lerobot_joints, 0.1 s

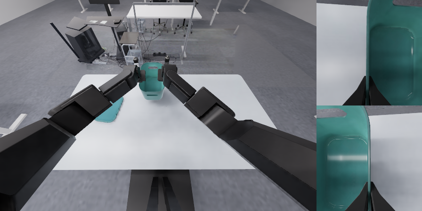R joints -41 1 47 -70 -28 -43 64, 688 -16 192, 55 8 -83, 1 -100 -9, 3. L joints 44 -22 -55 80 50 43 -57, 685 147 186, 55 -8 -83, -1 -100 9, 3. Torso joints 14. Base. Camera 218 25 630, 50 0 -87, 0 -100 0
{"right_j1.pos": -41.3, "right_j2.pos": 1.1, "right_j3.pos": 46.9, "right_j4.pos": -70.2, "right_j5.pos": -28.1, "right_j6.pos": -43.0, "right_j7.pos": 64.4, "right_grip.pos": 3, "left_j1.pos": 43.9, "left_j2.pos": -22.3, "left_j3.pos": -55.0, "left_j4.pos": 80.1, "left_j5.pos": 50.2, "left_j6.pos": 42.5, "left_j7.pos": -56.6, "left_grip.pos": 3, "t1.pos": 14.4, "forward.pos": 0.0, "left.pos": 0.0, "turn_left.pos": 0.0}

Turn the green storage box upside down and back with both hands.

{"right_j1.pos": -41.3, "right_j2.pos": 0.9, "right_j3.pos": 47.3, "right_j4.pos": -69.4, "right_j5.pos": -28.8, "right_j6.pos": -43.5, "right_j7.pos": 67.8, "right_grip.pos": 0, "left_j1.pos": 43.9, "left_j2.pos": -22.7, "left_j3.pos": -55.6, "left_j4.pos": 79.8, "left_j5.pos": 51.5, "left_j6.pos": 42.6, "left_j7.pos": -59.8, "left_grip.pos": 0, "t1.pos": 14.4, "forward.pos": -0.1, "left.pos": 0.0, "turn_left.pos": 0.0}
